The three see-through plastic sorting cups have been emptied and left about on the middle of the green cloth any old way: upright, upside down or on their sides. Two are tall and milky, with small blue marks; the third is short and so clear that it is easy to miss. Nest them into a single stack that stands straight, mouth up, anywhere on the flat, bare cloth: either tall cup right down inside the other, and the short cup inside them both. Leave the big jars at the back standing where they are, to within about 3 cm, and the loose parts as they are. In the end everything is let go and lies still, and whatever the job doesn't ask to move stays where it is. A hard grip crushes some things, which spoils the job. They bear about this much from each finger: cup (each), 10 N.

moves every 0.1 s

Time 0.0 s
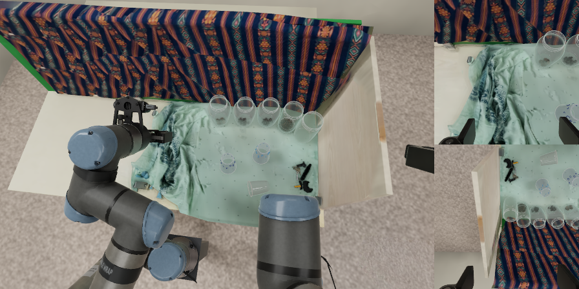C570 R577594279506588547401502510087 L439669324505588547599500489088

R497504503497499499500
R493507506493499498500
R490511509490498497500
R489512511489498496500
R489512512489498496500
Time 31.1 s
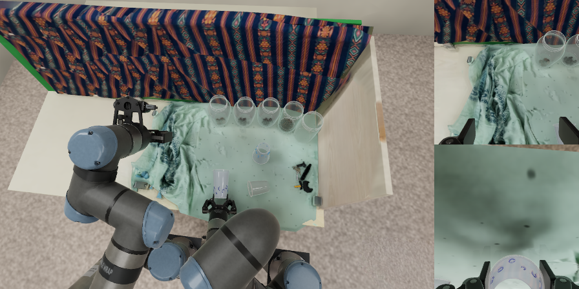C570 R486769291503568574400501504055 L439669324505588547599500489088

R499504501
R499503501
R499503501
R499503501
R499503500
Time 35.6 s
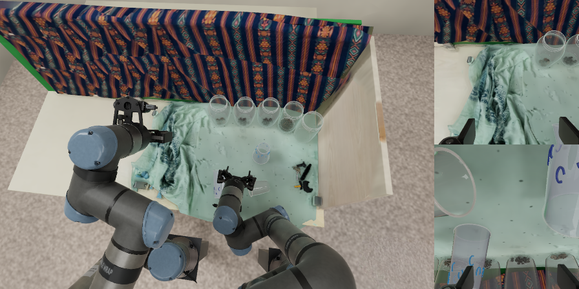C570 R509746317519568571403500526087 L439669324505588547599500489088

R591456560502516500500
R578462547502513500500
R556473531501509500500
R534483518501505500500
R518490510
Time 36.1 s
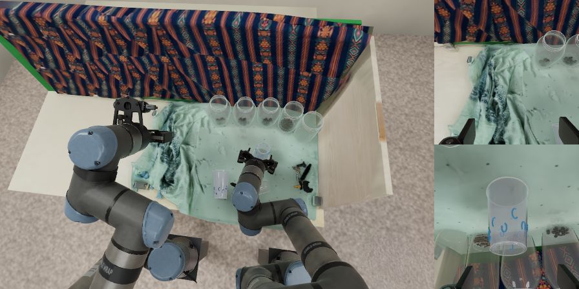C570 R530737330527567569407500537087 L439669324505588547599500489088

R509495505
R504497503
R502498502
R501499501
hold
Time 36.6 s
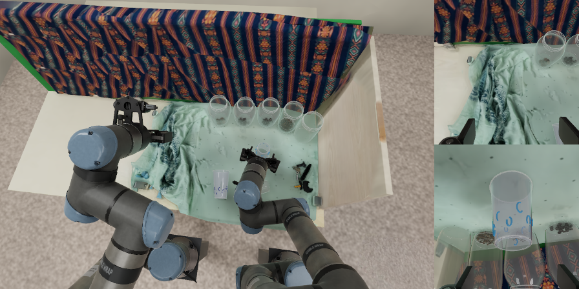C570 R531736331528567569407500538087 L439669324505588547599500489088

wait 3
R502506507
R507520522
R513535536
R515540538
R513533530
R509523520
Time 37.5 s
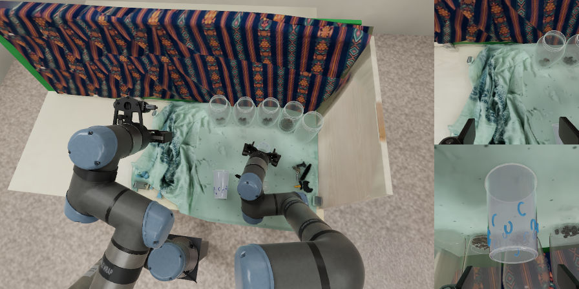C570 R534743338528567569407500538087 L439669324505588547599500489088

R505514511
R503507505
R502504502
R501502501
hold
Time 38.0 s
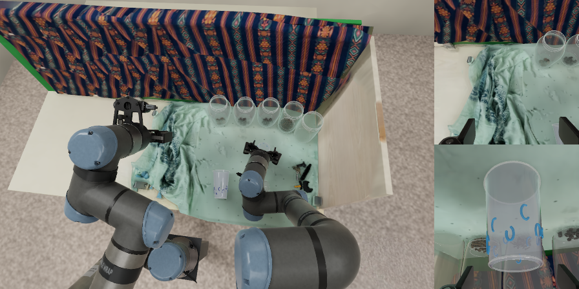C570 R536746341528567569407500538087 L439669324505588547599500489088

hold
hold
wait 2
R500500499500500500470
R500500499500500500470
R500500499500500500470
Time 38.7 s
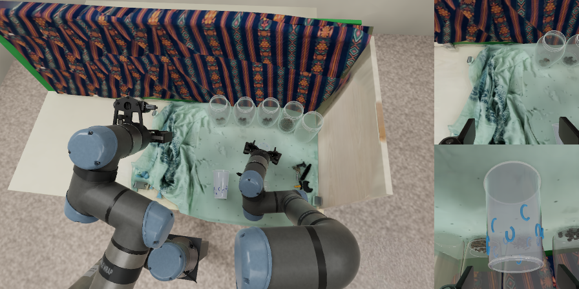C570 R536746341528567569407500538083 L439669324505588547599500489088

hold
R500500499500500500479
R500500500500500500495
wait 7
R500501500
R500502500
R500502500
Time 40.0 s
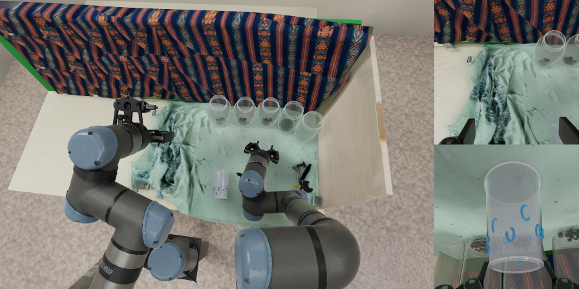C570 R536747341528567569407500538057 L439669324505588547599500489088

R500503500
R500504500
R500504500
R500504499
R500504499
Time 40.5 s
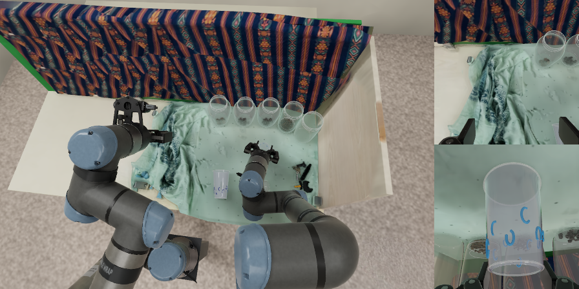C570 R536747341528567569407499538057 L439669324505588547599500489088

R500504499
R500504499
R500504499
R500504499
R500504499
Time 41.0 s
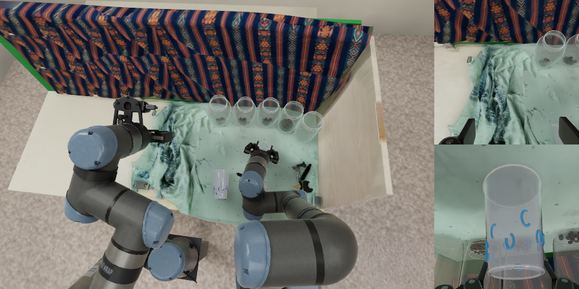C570 R536748341528567569407499538057 L439669324505588547599500489088

R500504499
R500504499
R500504499
R500504499
R500504499
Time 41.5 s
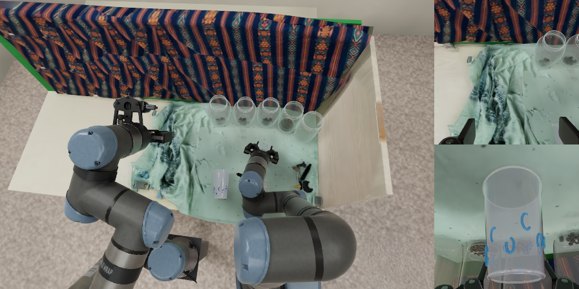C570 R536749341528567569407499538057 L439669324505588547599500489088

R500504499
R500505499
R500504499
R500505498
R500504498
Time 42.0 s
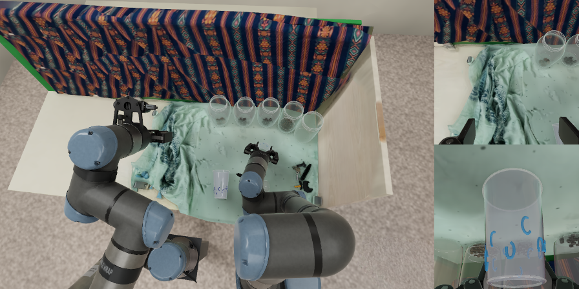C570 R536750341528567569407499538057 L439669324505588547599500489088

R500504498
R500504499
R500504499
R500504499
R500504499
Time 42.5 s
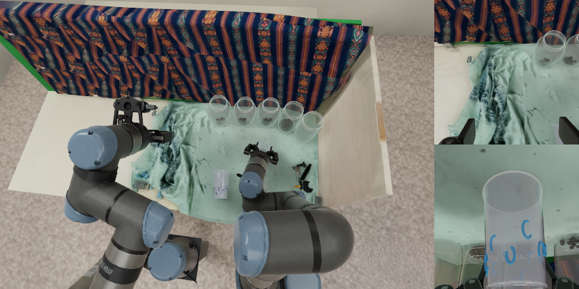C570 R536751341528567569407499538057 L439669324505588547599500489088

R500505499
R500504499
R500504499
R500504499
R500504498
